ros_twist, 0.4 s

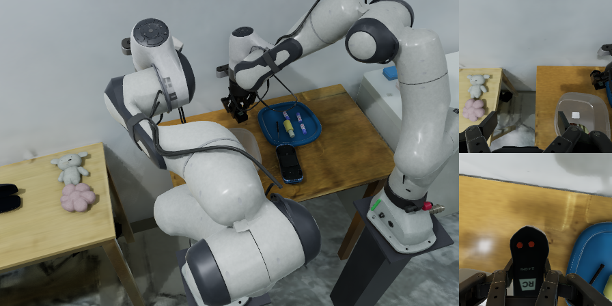R 523 52 89, -1 0 -100, 15 -99 -1, 44. L 354 361 413, 50 0 -87, 2 -100 1, 87. Camera -513 416 1164, 61 -19 -77, -30 -95 0

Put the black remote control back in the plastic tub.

right_twist: {linear: {x: -0.085, y: 0.067, z: 0.061}, angular: {x: 0.01, y: 0.01, z: 0.72}}
right_gripper: {position: 0.005}
left_twist: {linear: {x: 0.000, y: 0.000, z: 0.000}, angular: {x: 0.00, y: 0.00, z: 0.00}}
left_gripper: {position: 0.088}
